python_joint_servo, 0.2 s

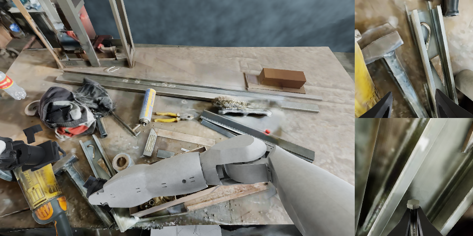R joints -51 7 108 80 -108 -48 -55, 269 318 29, 9 14 -99, 90 -44 2, 8. L joints -50 67 27 -115 119 44 -43, 375 503 186, 27 -6 -96, 35 -92 16, 50. Torso joints -46. Base. Head 0 58. Camera 160 61 807, 53 0 -85, 0 -100 0
right.servo_j([-0.893, 0.127, 1.887, 1.388, -1.880, -0.831, -0.956])
right.gripper.move(0.008)
left.servo_j([-0.868, 1.169, 0.473, -2.008, 2.069, 0.764, -0.757])
left.gripper.move(0.050)
torso.move(-0.046)
base.move(0.000, 0.000, 0.000)
head.move(0.000, 1.017)

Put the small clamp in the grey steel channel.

right.servo_j([-0.885, 0.123, 1.893, 1.389, -1.880, -0.836, -0.956])
right.gripper.move(0.023)
base.move(0.000, 0.000, -0.001)
head.move(0.000, 1.019)
